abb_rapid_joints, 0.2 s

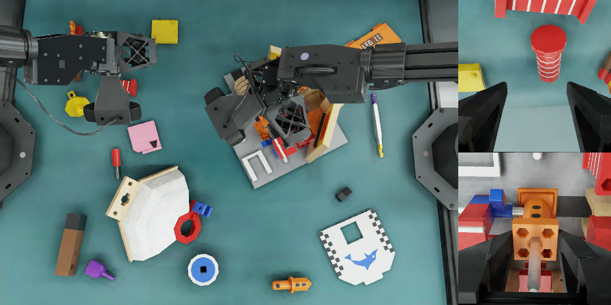R joints -10 13 15 2 60 -39, 59 -83 72, -4 1 -100, 89 46 -3, 33. L joints 20 1 37 -146 -55 -96, 190 210 71, 45 13 -89, -9 99 10, 47. Camera -158 14 784, 21 -3 -98, 0 -100 3
T_ROB_R: MoveAbsJ [-9.7,12.8,15.0,2.0,60.0,-39.2], vmax, fine, tool0;
T_ROB_R: g_MoveTo 33.4;
T_ROB_L: MoveAbsJ [19.8,1.1,37.4,-145.5,-55.5,-95.6], vmax, fine, tool0;
T_ROB_L: g_MoveTo 47.5;

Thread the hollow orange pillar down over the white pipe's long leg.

T_ROB_R: MoveAbsJ [-9.7,12.6,15.4,2.1,59.4,-39.4], vmax, fine, tool0;
T_ROB_R: g_MoveTo 0.0;
T_ROB_L: MoveAbsJ [21.8,1.8,38.5,-146.1,-55.3,-95.7], vmax, fine, tool0;
T_ROB_L: g_MoveTo 47.7;
